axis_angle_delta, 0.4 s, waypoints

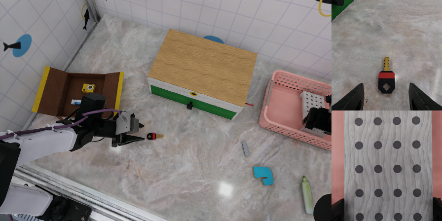R 534 -391 74, 23 1 -97, 1 -100 -1, 77. L 307 156 60, 34 -79 -51, -92 -40 1, 42. Camera 144 0 753, 36 14 -92, 35 -94 0

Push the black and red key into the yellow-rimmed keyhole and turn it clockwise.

right position: 0.0 0.1 1.5; rotation: -0.11 -0.99 0.00 1.6; gripper: 9.0
left position: 1.4 -2.3 -3.3; rotation: -0.27 -0.96 -0.05 2.3; gripper: 4.2
